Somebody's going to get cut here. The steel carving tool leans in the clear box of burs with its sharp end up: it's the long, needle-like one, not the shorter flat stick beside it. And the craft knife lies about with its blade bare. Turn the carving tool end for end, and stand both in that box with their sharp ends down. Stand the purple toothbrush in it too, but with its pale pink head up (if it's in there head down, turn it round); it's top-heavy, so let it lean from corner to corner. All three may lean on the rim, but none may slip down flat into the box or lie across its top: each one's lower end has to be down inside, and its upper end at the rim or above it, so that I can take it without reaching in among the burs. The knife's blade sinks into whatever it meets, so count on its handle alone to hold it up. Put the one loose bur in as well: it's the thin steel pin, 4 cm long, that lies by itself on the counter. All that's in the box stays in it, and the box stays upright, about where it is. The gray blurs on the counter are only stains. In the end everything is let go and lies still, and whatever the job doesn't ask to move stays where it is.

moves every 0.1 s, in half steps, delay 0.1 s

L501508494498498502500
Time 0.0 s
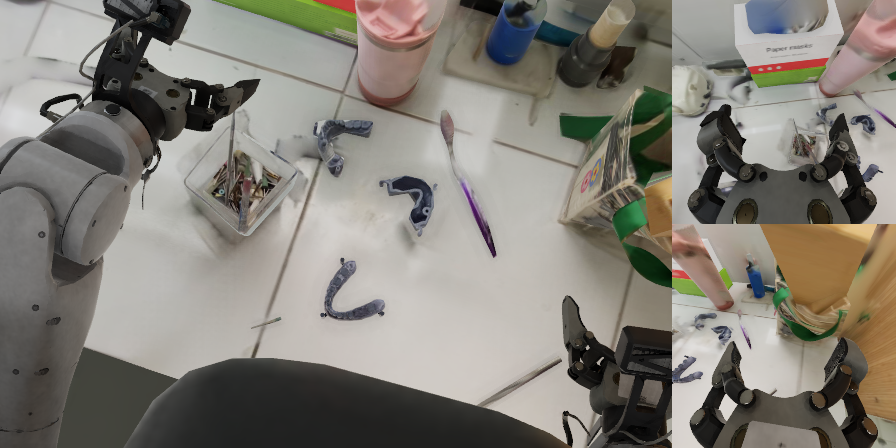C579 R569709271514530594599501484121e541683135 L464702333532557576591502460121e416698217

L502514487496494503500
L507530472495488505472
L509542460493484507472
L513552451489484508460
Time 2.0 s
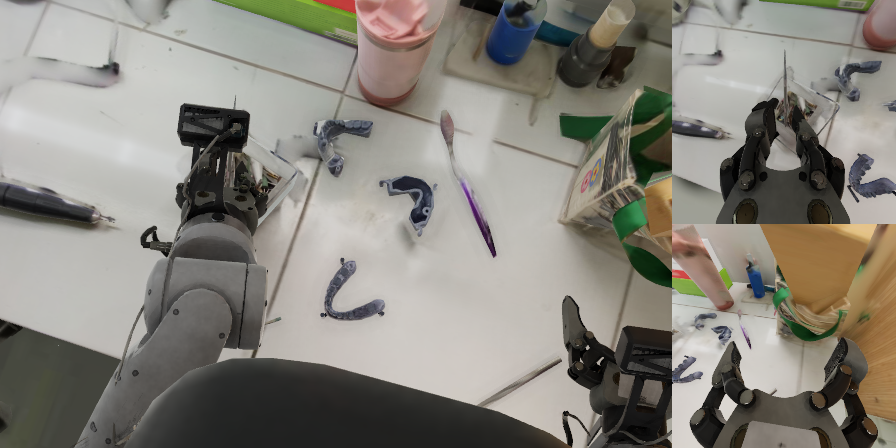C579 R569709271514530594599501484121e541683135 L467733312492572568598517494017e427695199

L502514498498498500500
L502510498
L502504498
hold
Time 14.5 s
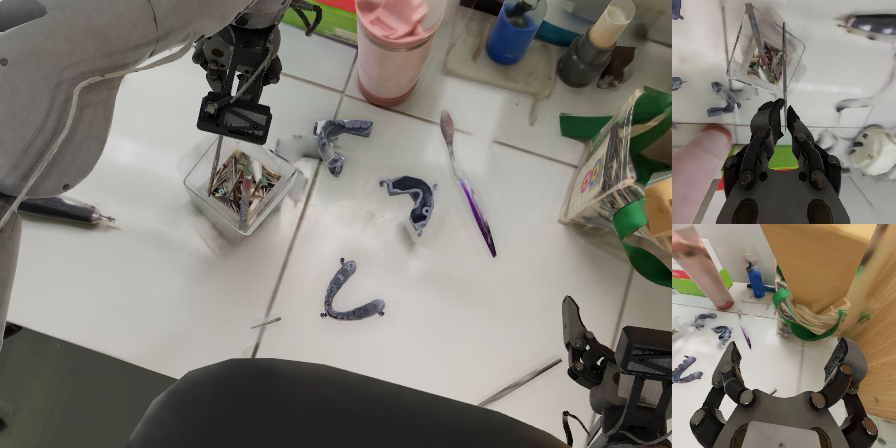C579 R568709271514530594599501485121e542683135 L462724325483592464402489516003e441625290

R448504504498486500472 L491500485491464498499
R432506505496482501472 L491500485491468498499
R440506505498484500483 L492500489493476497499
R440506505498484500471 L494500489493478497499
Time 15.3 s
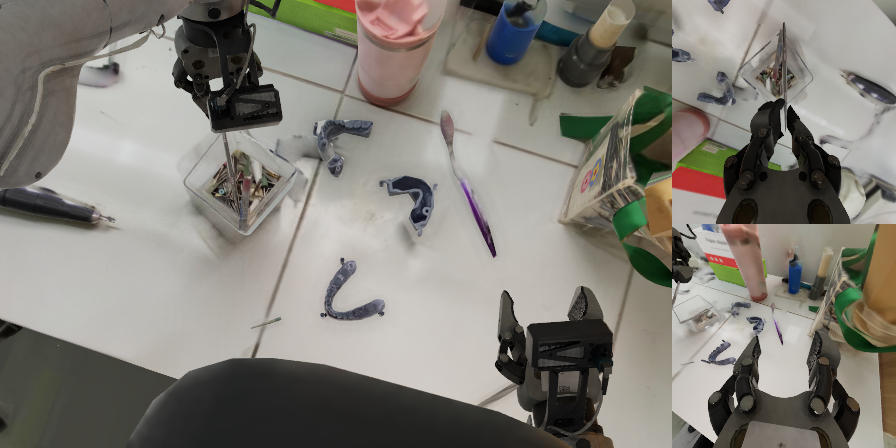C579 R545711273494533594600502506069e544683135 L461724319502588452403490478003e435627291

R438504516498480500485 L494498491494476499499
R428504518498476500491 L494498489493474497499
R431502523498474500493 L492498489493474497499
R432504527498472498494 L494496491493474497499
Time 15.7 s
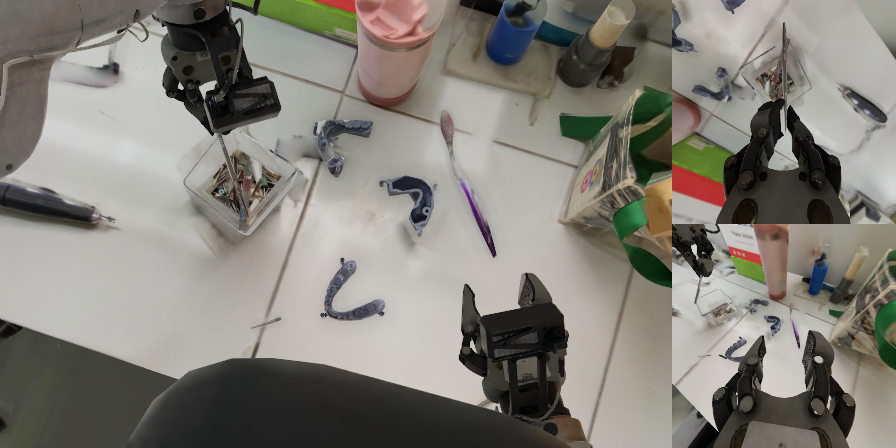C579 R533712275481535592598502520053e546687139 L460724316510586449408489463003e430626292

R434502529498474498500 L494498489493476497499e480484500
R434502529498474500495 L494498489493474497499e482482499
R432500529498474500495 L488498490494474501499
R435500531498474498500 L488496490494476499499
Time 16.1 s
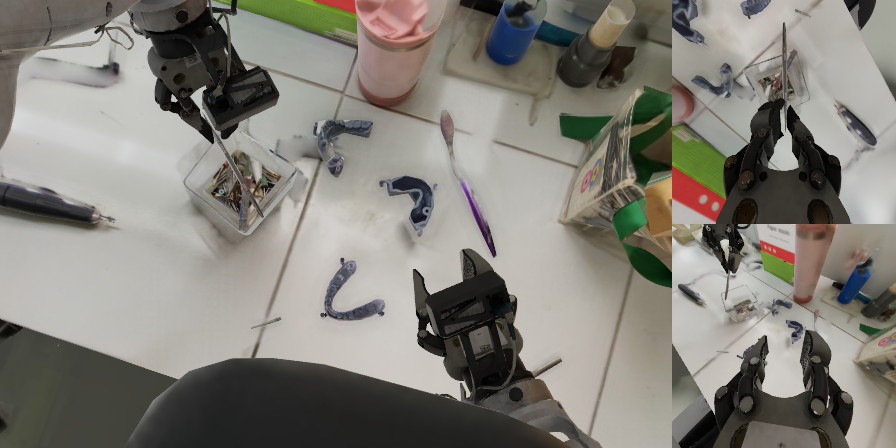C579 R519713280463537585592503539046e549693148 L460723314521583448416488447003e425625292

R433498531498474500494 L492496489495476497499
R433500533500474500495 L494496491495474497499
R435500531500474500500 L496496489493474497499e481482498
R435500531498474500495 L496496491493476497499e491480498
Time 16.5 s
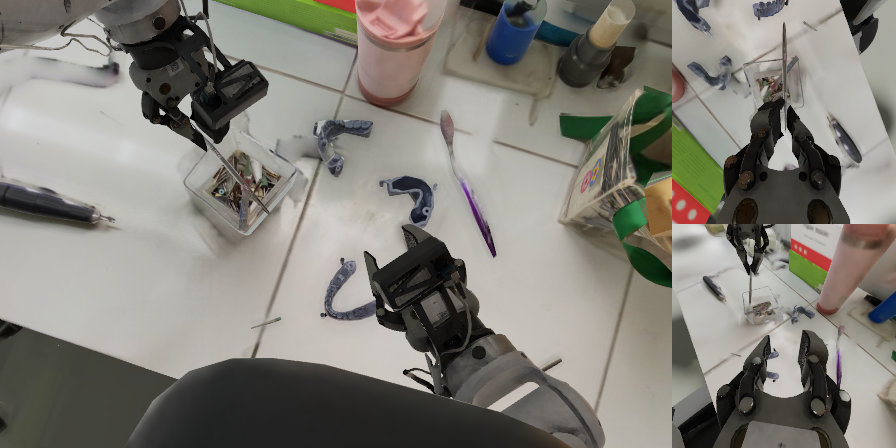C579 R505714286448539576583503556040e551698161 L459723311532580450428487432003e418623291

R435500531498474500495 L488500492494478501499
R437500531498474500500 L490498492494478499499
R463498521498486500500 L493498493498486498499
R469496518500488500494 L497496496500492498499e514480499
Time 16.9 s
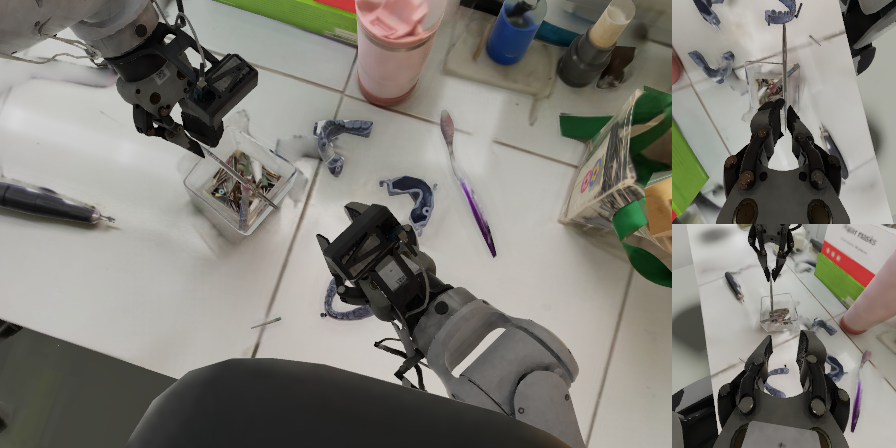C579 R493715291435541564572505569035e550702174 L458723309540578452439484423003e415620291

R462500515498486500494 L502496498498492498499e527480501
R463500517498486500500 L494500499499494504499
R468498516500488500500 L496500499
R476500513500490500500 L500498498500496498499
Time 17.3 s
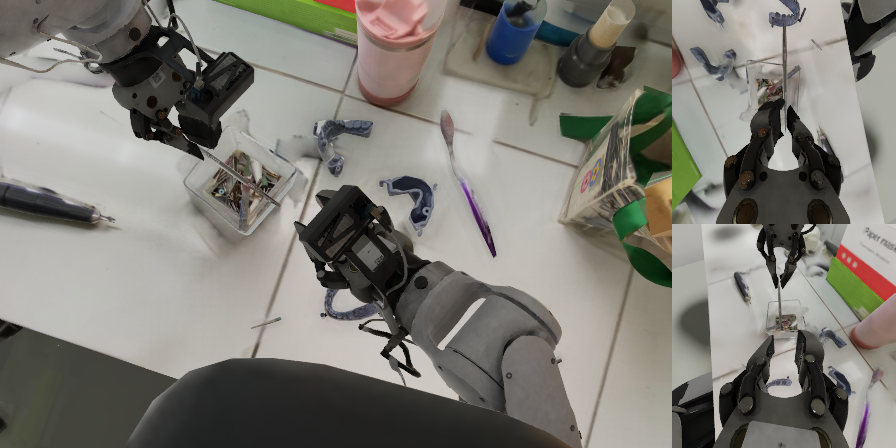C579 R486715294430542558565506575030e549702182 L458723309543577453443483420003e417618291

R483498507500494500500 L498498500e518490501
R487498507500496500500 Le529488503
R485500507500494500500 L496500501
R485500507500494500500
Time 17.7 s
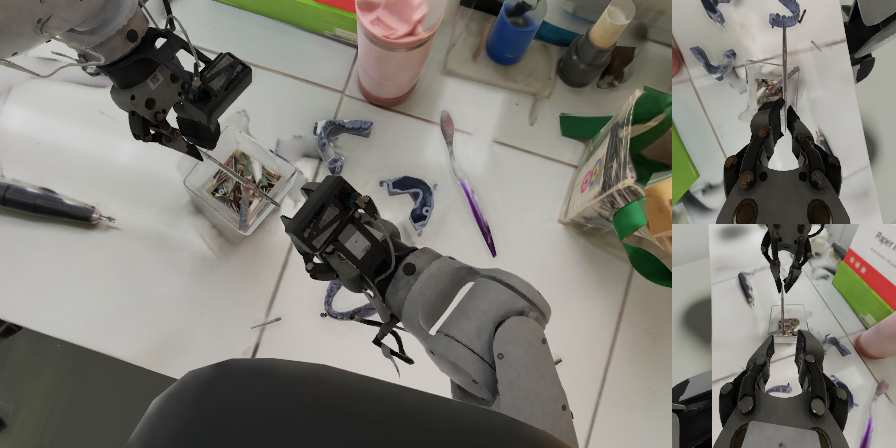C579 R483716295427542554562506578030e549703186 L458723308544577454444483419003e420617291

R485500507500494500500
R485500505498494500500 Le529492501
R491498504 Le535492501
R494496503 L496500499
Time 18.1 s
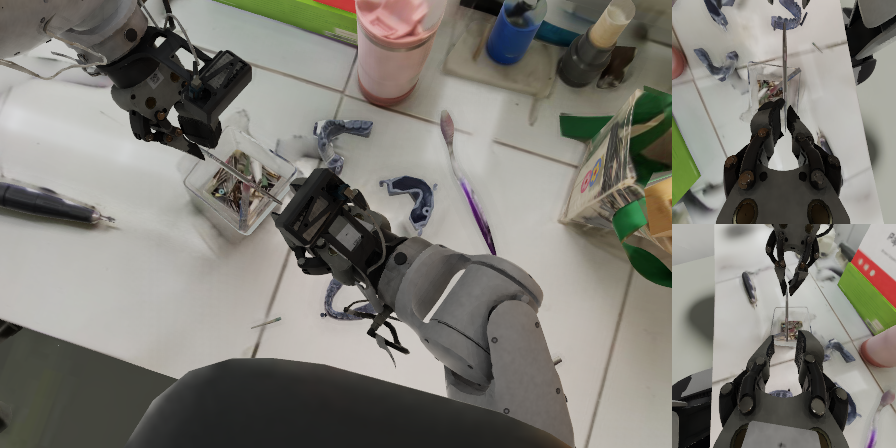C579 R480716296425542551559507581030e548702189 L458723308544577454444484419003e421616291

hold
hold
hold
hold
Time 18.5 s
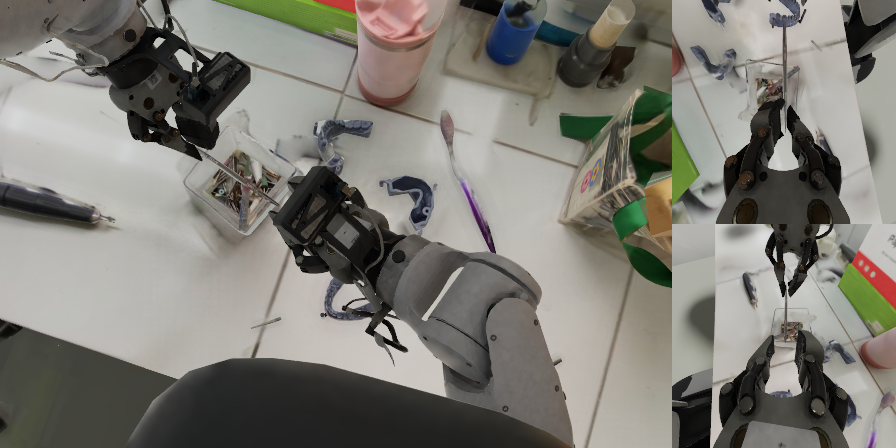C579 R480716296425542551559507581030e548702189 L458723308544577454444483419003e423616291

hold
hold
hold
hold
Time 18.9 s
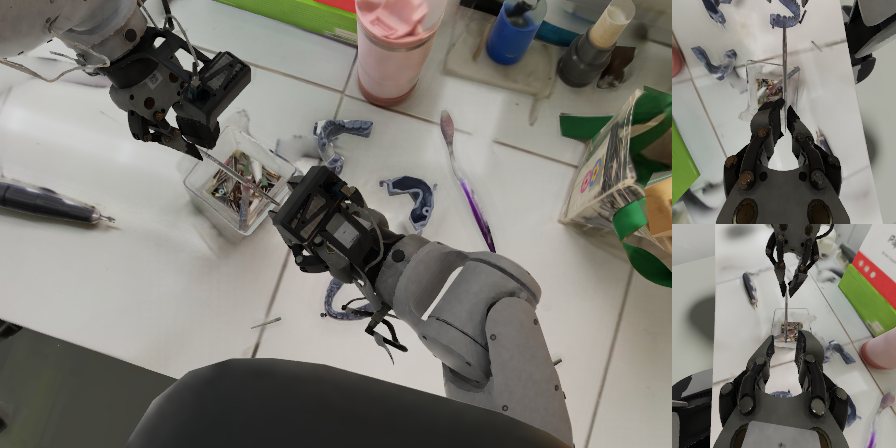C579 R480715296425542551559507581030e548702190 L458723308544577454444483419003e424615291

R496506503
R493512505
R487516509502500500491
R485516509502500500491
R487514509500498500494
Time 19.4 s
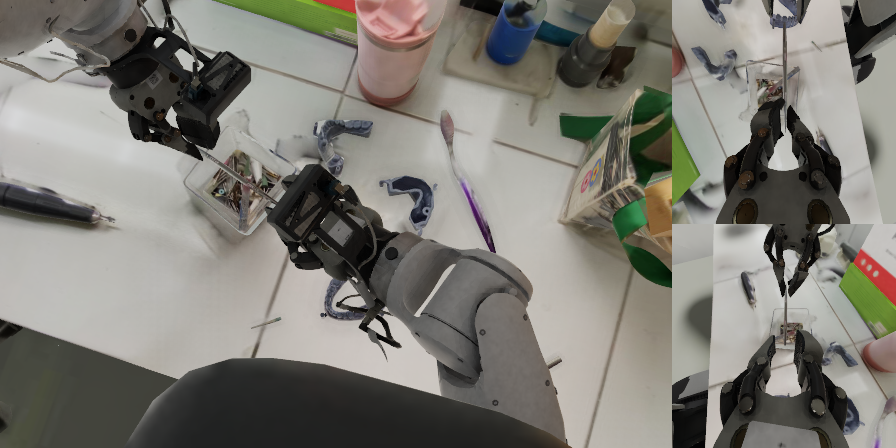C579 R478718298425542551559506581024e547702191 L458723308544577454444483419003e424615291

R489510508
R495506507
R495506505
R493508505
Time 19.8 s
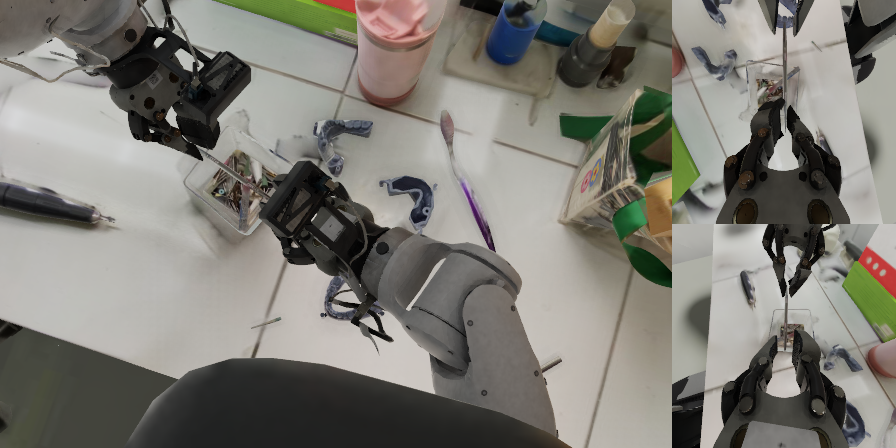C579 R476720299425542550558507581021e546702192 L458723308544577454444483419003e424615291

R491510506e506498509
R493508505e508498509
R498506502500500500480
R502502502500502500480
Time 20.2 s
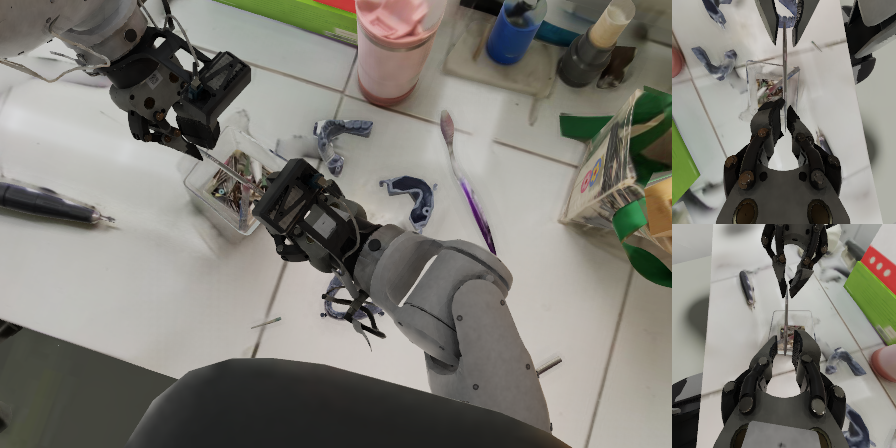C579 R475721300424542550558507581015e546702193 L458723308544577454444483419003e424615291

R502502502500502500492
hold
hold
hold
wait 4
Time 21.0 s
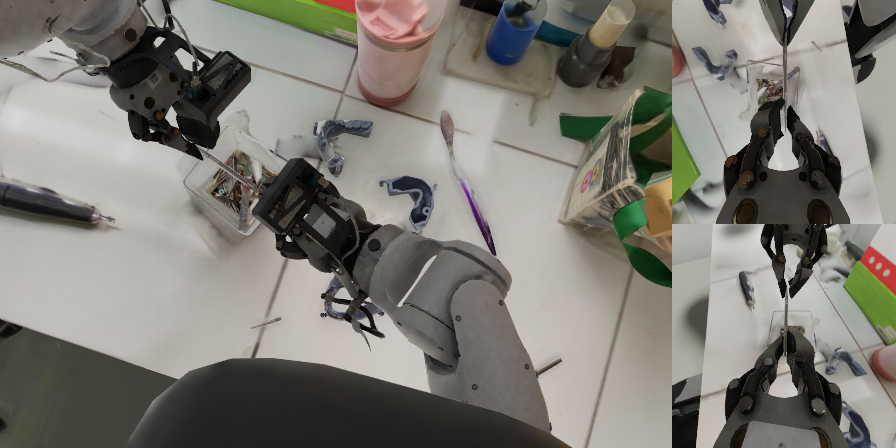C579 R475722300424541551558507581004e547702193 L458722308544577454444484419003e424615291

L500500500498500500519
L500500500498500500519
L498502500500500502514
hold
hold
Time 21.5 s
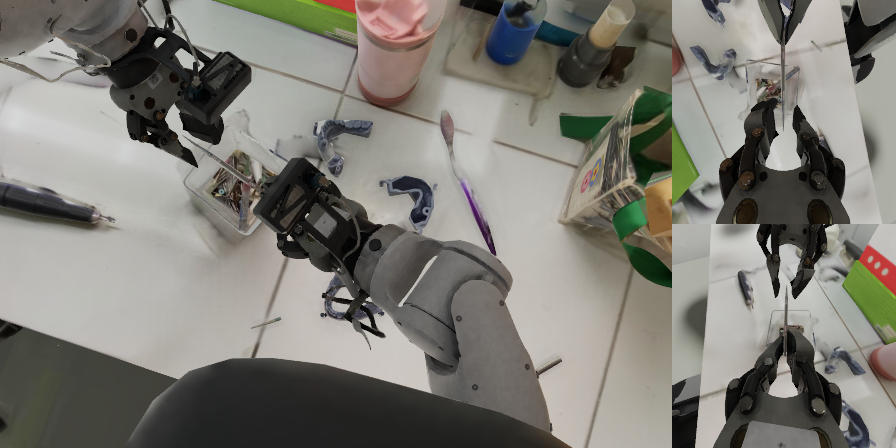C579 R475722300425542551559506581004e547702193 L458723308544577454444483419020e424616291

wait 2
L493492505
L486484511
L468474516502496500500
L453468519504492499500
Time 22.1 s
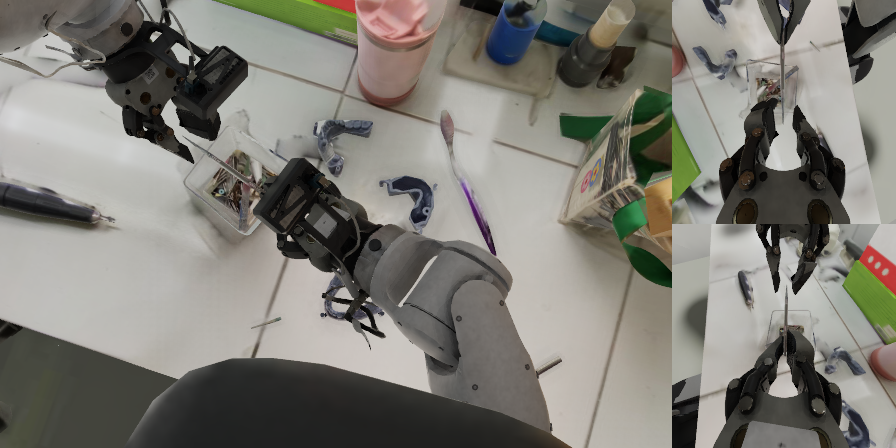C579 R475722300425542551558506581004e547702193 L456720309544577454444483419020e423614291

R504502501499498496498 L439474512508484500500e467458488
R507504503497498493498 L431482503512476500500e456450482
R516504507493496485498 L425490492512472500500
R520504510490494480498 L426494488512470500500
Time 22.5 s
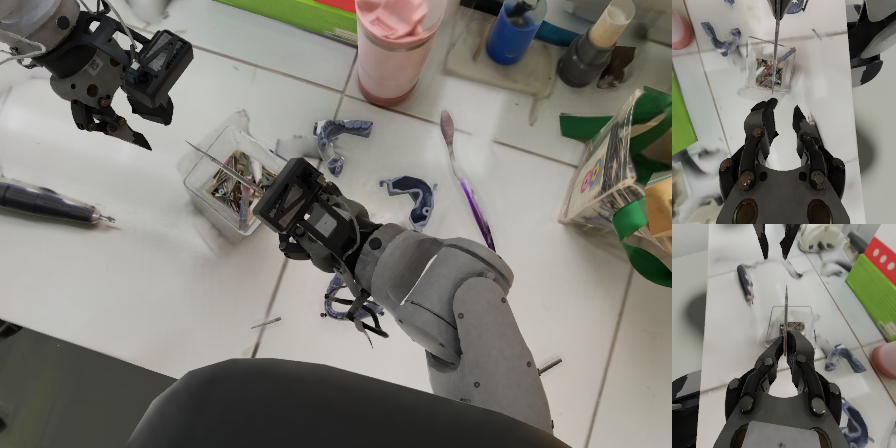C579 R476724300426547548557506582004e547702195 L444716311549580465455489411020e416606288

R512496512497498486498 L457496490506480499500
R513498514497496484498 L459496489506482499500
R518506511490494480498 L452498493512478498500
R517498515493496483498 L453500489508480500500
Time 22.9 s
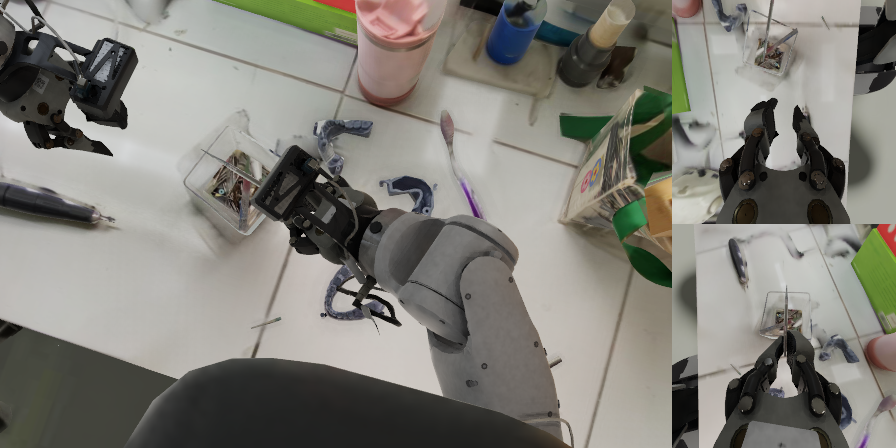C579 R480726300431559542555504583004e548701200 L434716310554581479469496405020e406600283

R513498514495496485498 L466498490506484499500
R512502510495496485498 L470498494506484499500
R512498510495496487498 L468500494504486499500
R510498508496498489498 L477500494504490499500e468494480
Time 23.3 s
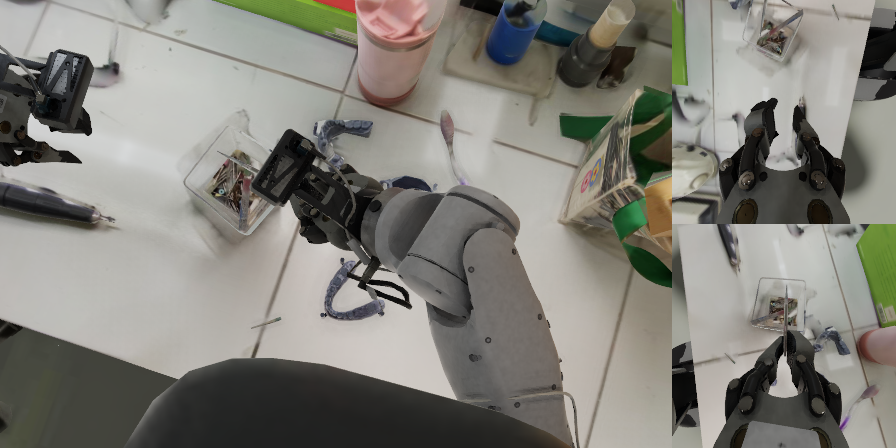C579 R483727302438569537553503585004e548699206 L427716308556582489481500402020e398597279

R506498509499498494498 L485500497504492499500e475496485
R505500507497498493498 L491498498504494499500
R509502506496498489498 L489500498
R510498510496498489498e516486532 L487500498502494500500
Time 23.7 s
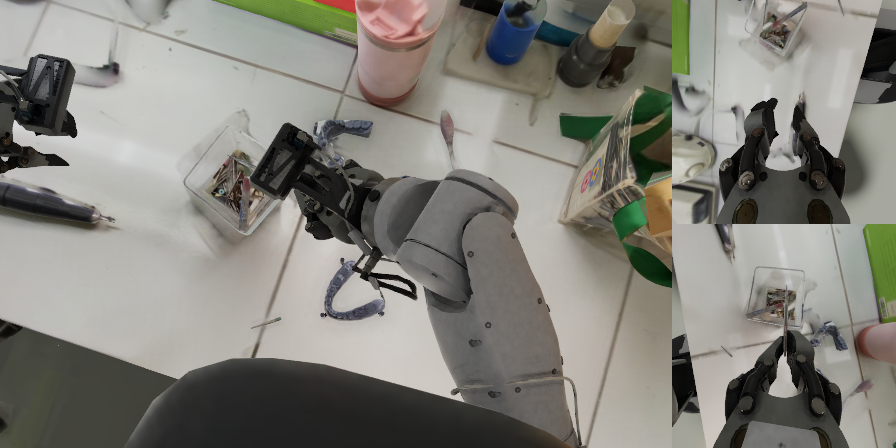C579 R485728303442575533552502585004e548698210 L424716308556582494486503401020e394596276

R510500508496498489498e520484531 L489500498502494500500
R514502510498496488498 L496500499
R512502508496496491498
R507498507499500494498
